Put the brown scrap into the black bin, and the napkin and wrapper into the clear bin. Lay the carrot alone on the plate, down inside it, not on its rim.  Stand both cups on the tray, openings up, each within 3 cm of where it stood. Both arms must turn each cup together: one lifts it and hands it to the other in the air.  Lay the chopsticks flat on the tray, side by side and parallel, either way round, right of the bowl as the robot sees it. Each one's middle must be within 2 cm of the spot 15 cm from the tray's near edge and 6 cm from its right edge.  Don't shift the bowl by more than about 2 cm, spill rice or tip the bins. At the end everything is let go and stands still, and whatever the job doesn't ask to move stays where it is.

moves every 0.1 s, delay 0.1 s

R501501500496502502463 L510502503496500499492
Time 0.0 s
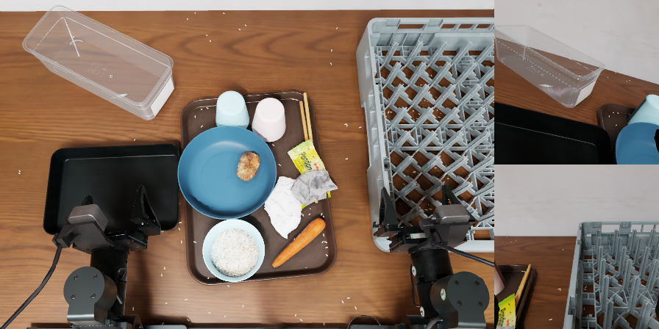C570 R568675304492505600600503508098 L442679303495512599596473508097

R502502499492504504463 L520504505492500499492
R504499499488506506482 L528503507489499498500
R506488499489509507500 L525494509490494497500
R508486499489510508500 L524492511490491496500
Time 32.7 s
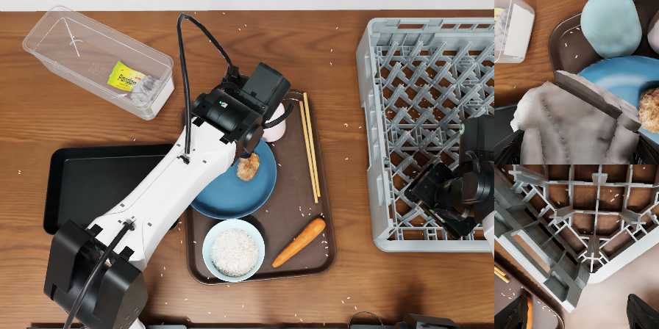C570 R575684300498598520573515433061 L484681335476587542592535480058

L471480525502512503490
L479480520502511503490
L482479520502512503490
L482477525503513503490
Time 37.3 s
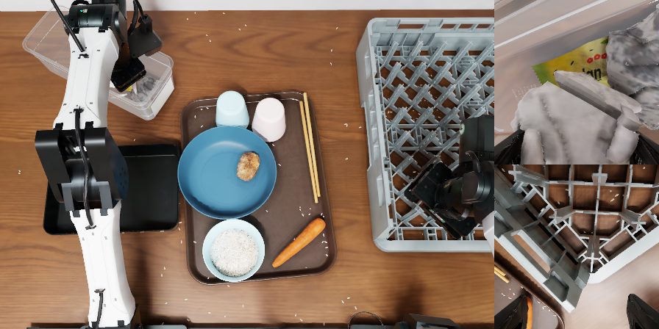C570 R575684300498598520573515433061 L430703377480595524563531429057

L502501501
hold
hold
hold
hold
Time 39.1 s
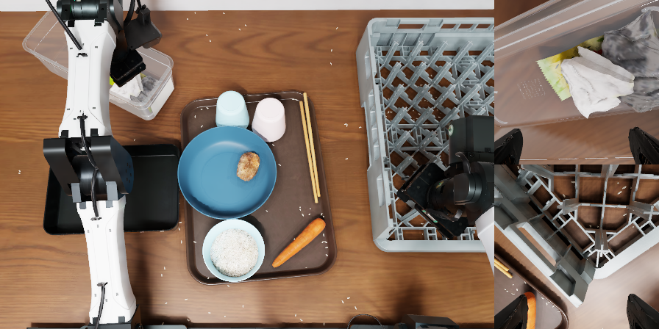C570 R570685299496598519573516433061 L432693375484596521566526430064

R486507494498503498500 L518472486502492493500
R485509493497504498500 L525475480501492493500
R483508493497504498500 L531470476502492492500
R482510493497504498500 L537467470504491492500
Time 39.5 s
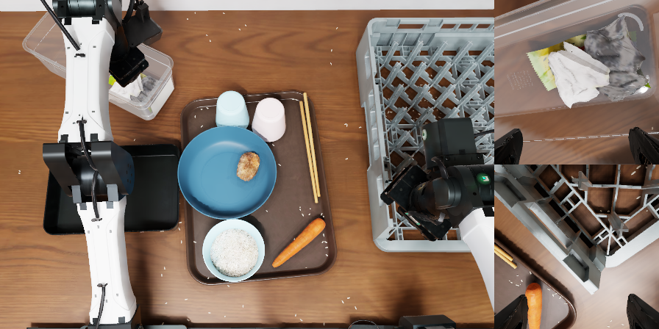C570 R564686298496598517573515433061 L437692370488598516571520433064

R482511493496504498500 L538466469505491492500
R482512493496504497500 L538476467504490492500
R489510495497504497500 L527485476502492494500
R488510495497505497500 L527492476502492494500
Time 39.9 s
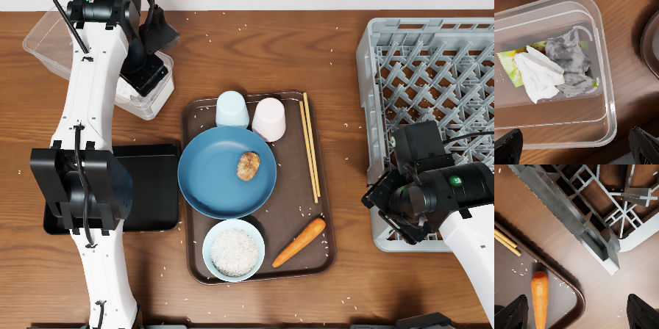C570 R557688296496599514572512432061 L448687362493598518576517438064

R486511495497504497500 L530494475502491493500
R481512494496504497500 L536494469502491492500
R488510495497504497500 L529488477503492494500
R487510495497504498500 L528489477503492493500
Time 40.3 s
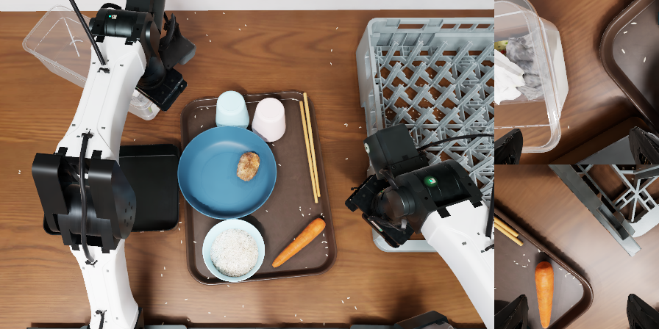C570 R551690295497599511571510430061 L458690356497599517580512442064

R485510495498504498500 L529492476503491493500
R480511494497503497500 L535495470502490492500
R487510495498503497500 L528492476502492494500
R487509496498504497500 L528492476502491493500
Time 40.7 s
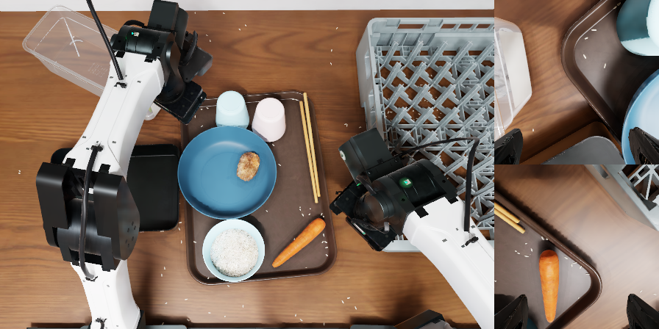C570 R545692293498600508570507429061 L468692349501599517584508447064

R484509497498504498500 L528494475502491493500
R480510496497503498500 L534496470501490492500
R485507498499503498500 L527493476502492493500
R483504499500503499500 L526493476502491493500
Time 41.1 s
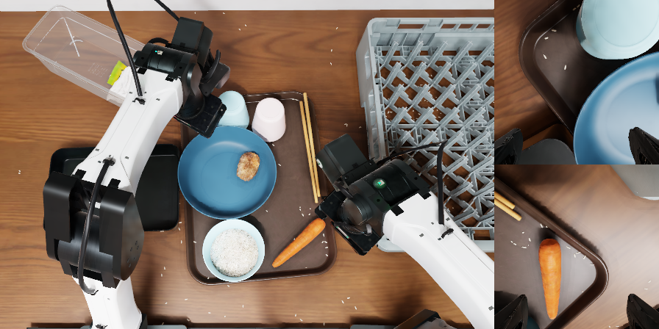C570 R540695291499600504569503428061 L477694343506598517587503451064

R480504500500503499500 L527495475502491493500
R477505500499503499500 L531496471501491493500
R481503501 L526495476501492493500
R483501501 L521494479501492494500
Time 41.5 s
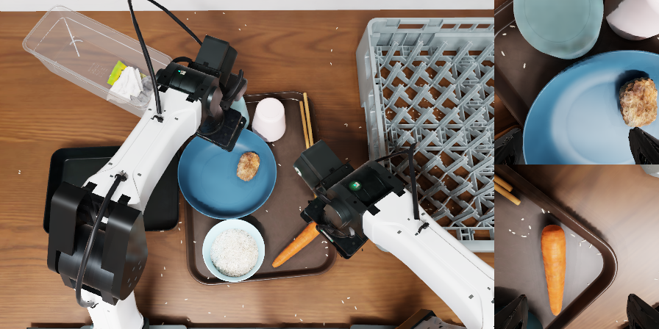C570 R535698290501600502568501427061 L487696337510598518590499456064

R484500502500502501500 L516494482502492494500
R484501502 L516494482502493495500
R485501501 L514493483501494495500
R486500500500501501500 L512492486501494496500
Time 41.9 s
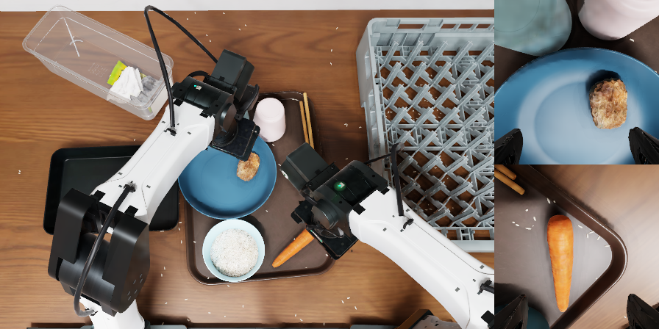C570 R531699289501600501567500426061 L492697333513598518592495461064

R487499501 L509492488502495496500
R489500502 L508492488502496497500
R489500501 L506492488502496497500
R489500501500501501500 L507491489502496497500
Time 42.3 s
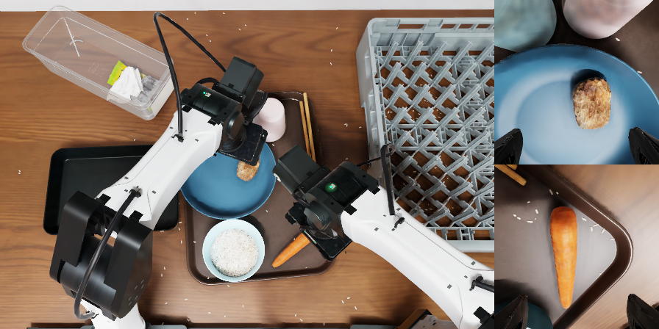C570 R529699289501600500566499425061 L495698331514597518593493463064

R489499501 L506491489502497497500
R491499502 L504491490502497497500
R492499502 L502491492502498498500
R493498502 L500490493502498498500
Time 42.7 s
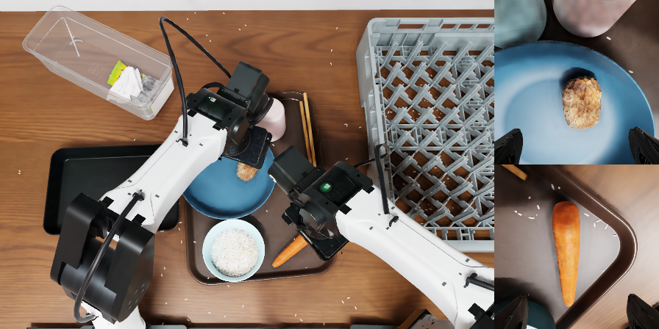C570 R528699289501600500566499424061 L497698330515597518593492465064

R493498502 L500490494502498498500
R494498502 L500490494502499498500
R494499501 L500490494502499498500
R495499501 L500492495
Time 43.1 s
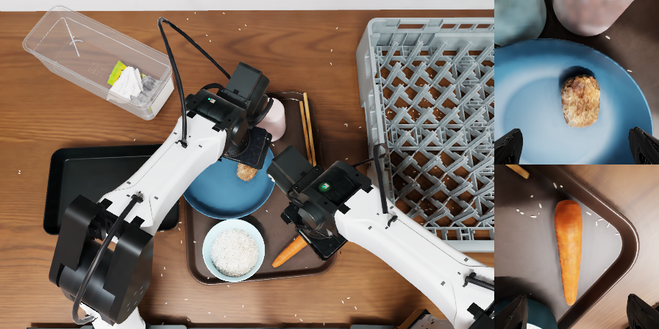C570 R527699289501600500566500425061 L497696329516597520594492466064

R497499501 L500496497
L500500498
hold
hold
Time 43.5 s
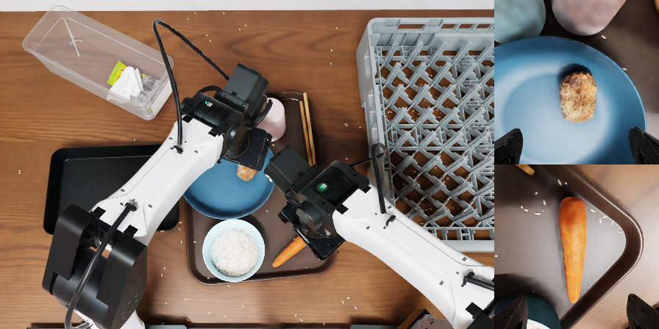C570 R526699289500600500566500425061 L497695329516597520594491466064

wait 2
R500505500 L500507499
R500510500 L501515498
R502517499 L502524498
R505524496498500498500 L502529498
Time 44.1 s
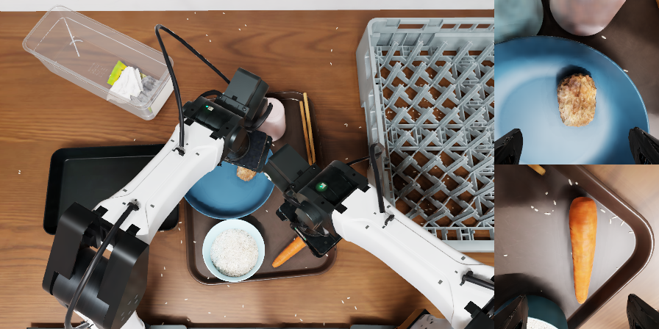C570 R524700292498600504566504425061 L498699329517596522593491466064

R507529493496500497500 L501532499
R508530492496499497500 L500536498497500503500
R508529492497499497500 L499540498497500503500
R509526491497500497500 L497542497496500504500
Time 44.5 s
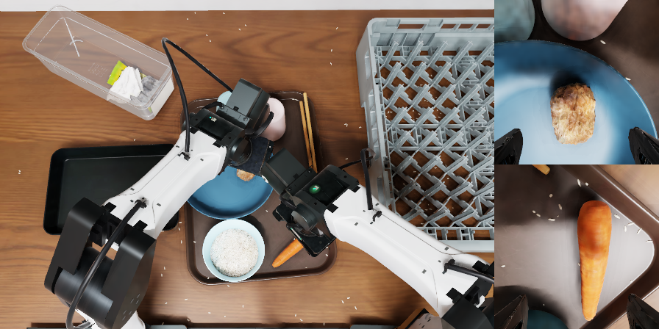C570 R524708292497600503566504425061 L499707330519595524593490465064

R509520491496500496500 L495536496495500504500
R509520491496500496500 L494529498496500504500
R508520492497499497500 L493524500497500503500
R509520491497499497500 L492523500497499503500
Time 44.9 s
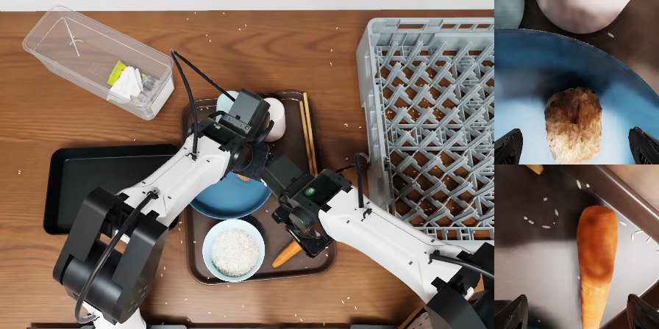C570 R524712293498600503566504425061 L499711329519595524593490465064

R510515491497499497500 L492521500496500504500
R509514491497500497500 L492520500496500504500
R508514492498500497500 L491518501496500503500
R509516492497500497500 L490517502497500503500
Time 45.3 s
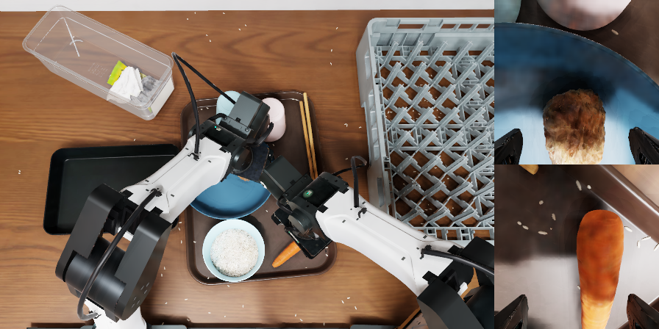C570 R524715293498600503566504425061 L499713329519596523593490465064

R509516491497500497500 L489517502497500503500
R510516491497500497500 L489518502497500503500
R510513491497500497500 L490518501496500503500
R510510491497500497500 L491517501496500503500
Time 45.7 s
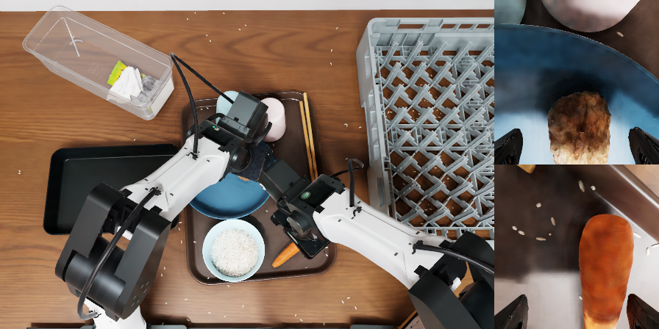C570 R524718292498600503566503425061 L498714330519595523593490466064

R509508491497500497500 L491516500496501503500
R509507492498500497500 L492515500497501503500
R509507492498500497500 L492515500497501503500
R507505494 L494512500497500502500
